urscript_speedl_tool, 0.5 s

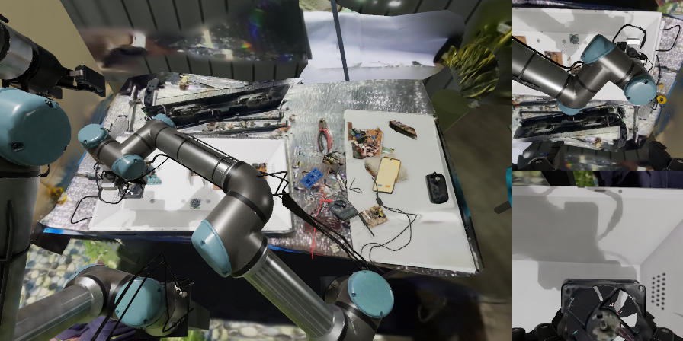R -466 907 489, -2 100 0, -100 -2 -1, 79. L -371 409 448, 0 87 49, -100 2 -4, 88. Camera 1002, 0 85 53, 100 0 0

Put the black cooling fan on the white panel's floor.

speedl(in_tool([-0.001, -0.002, 0.011, 0.00, 0.00, 0.02]), a=5) # right
rq_move(142) # right
speedl(in_tool([0.000, 0.000, 0.000, 0.00, 0.00, 0.00]), a=5) # left
rq_move(0) # left
